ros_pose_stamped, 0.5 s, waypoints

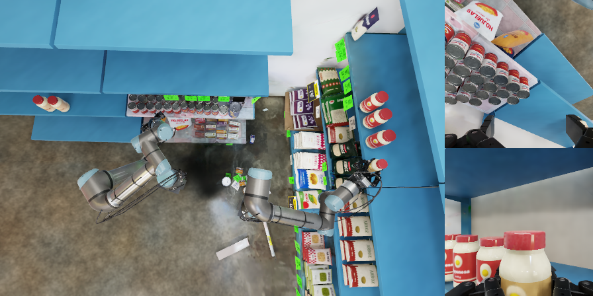R 403 -719 534, 85 -53 0, -53 -85 1, 52. L 275 479 335, 27 59 -76, -90 43 0, 87. Camera -18 -3 1656, 21 2 -98, 33 -94 5
right_pose: {position: {x: 0.4026, y: -0.7193, z: 0.5340}, orientation: {x: 0.678, y: -0.193, z: 0.681, w: 0.198}}
right_gripper: {position: 0.0517}
left_pose: {position: {x: 0.2751, y: 0.4788, z: 0.3354}, orientation: {x: -0.502, y: 0.793, z: 0.186, w: 0.290}}
left_gripper: {position: 0.0871}

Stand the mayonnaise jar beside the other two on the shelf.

right_pose: {position: {x: 0.5102, y: -0.5552, z: 0.4716}, orientation: {x: 0.703, y: -0.078, z: 0.702, w: 0.080}}
right_gripper: {position: 0.0113}
left_pose: {position: {x: 0.2751, y: 0.4789, z: 0.3356}, orientation: {x: -0.502, y: 0.793, z: 0.186, w: 0.290}}
left_gripper: {position: 0.0876}
